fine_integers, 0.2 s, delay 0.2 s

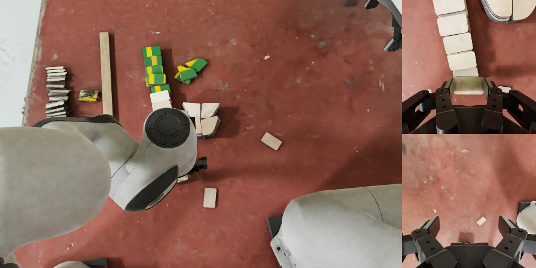R 323 -427 357, -2 0 -100, -100 -1 2, 85. L 208 -12 73, 1 1 -100, -18 -98 -1, 44. Camera 6 -21 966, 30 -7 -95, -23 -97 0
32259,-42684,35659,22134,-22010,-232,8496,20758,-1174,7283,-31174,2752,-96,4380

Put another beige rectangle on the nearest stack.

32267,-42688,35662,22150,-21983,-251,8493,20540,-535,5715,-31368,-11,-26,381
